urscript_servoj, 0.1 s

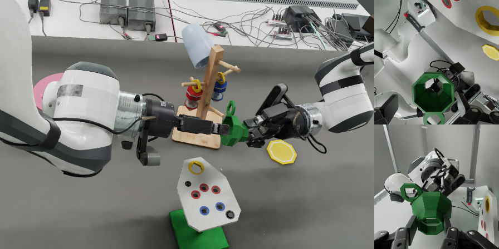R joints 61 23 -35 -141 109 72 -66, 293 -65 269, -31 93 18, -4 18 -98, 41. L joints -24 1 -20 -144 -120 120 -77, 290 -2 285, -7 -98 -17, 67 8 -74, 85. Camera -116 197 787, 63 -19 -75, -13 -98 14
servoj([1.0695, 0.4063, -0.6120, -2.4554, 1.9109, 1.2647, -1.1459]) # right
rq_move(133) # right
servoj([-0.4111, 0.0171, -0.3524, -2.5164, -2.0984, 2.1001, -1.3499]) # left
rq_move(1) # left

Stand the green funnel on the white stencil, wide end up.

servoj([1.0695, 0.4050, -0.6120, -2.4566, 1.9109, 1.2647, -1.1459]) # right
rq_move(253) # right
servoj([-0.4170, 0.0572, -0.3588, -2.4870, -2.1067, 2.1208, -1.3324]) # left
rq_move(0) # left
